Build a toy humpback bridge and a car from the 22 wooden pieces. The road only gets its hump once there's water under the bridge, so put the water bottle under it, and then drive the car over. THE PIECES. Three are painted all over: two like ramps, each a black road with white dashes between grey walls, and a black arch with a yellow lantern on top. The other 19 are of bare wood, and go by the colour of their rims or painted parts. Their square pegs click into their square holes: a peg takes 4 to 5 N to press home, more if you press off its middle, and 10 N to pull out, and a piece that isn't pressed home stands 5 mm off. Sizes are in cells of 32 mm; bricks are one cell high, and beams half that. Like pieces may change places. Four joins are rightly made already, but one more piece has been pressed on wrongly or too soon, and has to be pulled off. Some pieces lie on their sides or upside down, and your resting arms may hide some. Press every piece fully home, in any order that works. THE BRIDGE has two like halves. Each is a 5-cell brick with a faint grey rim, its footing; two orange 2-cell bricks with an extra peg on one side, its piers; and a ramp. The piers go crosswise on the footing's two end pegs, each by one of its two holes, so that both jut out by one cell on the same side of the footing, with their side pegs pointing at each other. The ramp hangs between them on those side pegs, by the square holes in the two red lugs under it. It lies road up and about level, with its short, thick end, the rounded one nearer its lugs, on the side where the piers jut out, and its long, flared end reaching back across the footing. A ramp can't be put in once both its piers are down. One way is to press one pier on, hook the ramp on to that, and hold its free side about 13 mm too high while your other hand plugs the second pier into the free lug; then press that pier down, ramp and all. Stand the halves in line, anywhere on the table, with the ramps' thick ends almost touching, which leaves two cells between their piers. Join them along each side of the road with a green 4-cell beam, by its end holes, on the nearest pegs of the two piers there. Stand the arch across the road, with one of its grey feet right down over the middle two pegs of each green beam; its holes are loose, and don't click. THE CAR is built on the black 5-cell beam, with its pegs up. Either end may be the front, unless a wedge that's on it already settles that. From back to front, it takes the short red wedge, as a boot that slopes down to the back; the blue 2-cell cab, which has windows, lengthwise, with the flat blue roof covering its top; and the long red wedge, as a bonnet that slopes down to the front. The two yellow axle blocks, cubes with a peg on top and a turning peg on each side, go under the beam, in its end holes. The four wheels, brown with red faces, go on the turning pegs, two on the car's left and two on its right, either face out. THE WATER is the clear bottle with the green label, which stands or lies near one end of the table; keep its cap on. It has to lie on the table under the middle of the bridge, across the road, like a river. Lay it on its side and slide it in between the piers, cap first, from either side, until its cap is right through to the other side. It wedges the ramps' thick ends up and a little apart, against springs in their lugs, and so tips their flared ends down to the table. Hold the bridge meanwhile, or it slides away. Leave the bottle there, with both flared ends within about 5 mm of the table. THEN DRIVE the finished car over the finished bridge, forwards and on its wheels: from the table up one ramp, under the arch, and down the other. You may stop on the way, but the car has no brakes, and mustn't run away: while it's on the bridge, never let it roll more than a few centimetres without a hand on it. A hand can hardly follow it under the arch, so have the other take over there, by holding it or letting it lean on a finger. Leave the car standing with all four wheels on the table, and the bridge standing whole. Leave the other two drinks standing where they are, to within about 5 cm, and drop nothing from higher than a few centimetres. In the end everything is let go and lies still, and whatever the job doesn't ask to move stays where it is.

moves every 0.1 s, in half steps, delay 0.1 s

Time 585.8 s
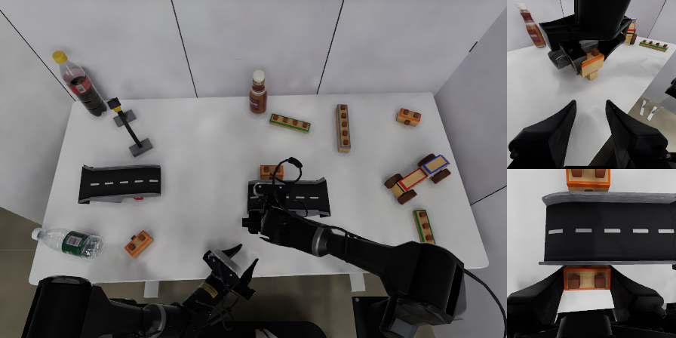C565 R515700308500595531600500497063 L499701288556547568577503436047

R501502508
R500502506
R500502506
R500502506
R500502506
R500502506
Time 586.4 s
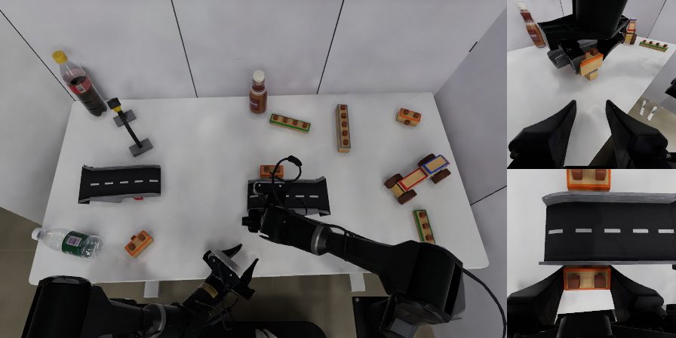C565 R515700309501595531600500497063 L499701288556547568577503436047

hold
hold
hold
hold
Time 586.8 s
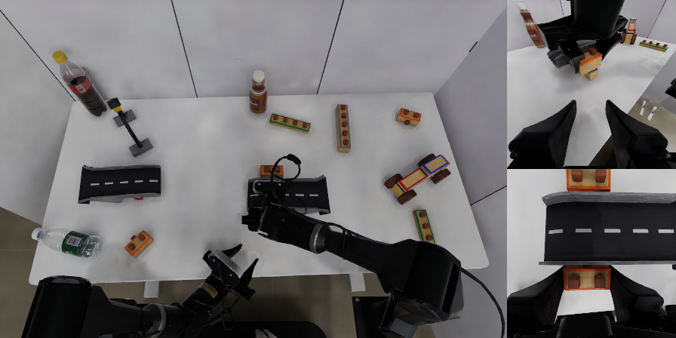C565 R515700310501595531600499498063 L499701288556547568577503436047

R501502491
R501502482
R502504478
R502504480
R504502488
R505500496
R504498498
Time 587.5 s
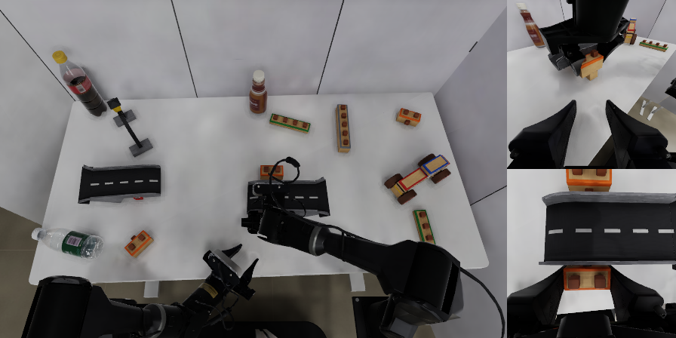C565 R515701308502595530600499497063 L499701288556547568577503436047

R504498500
R503498503
R504498505
R503498507
R500498506
R500498504
hold
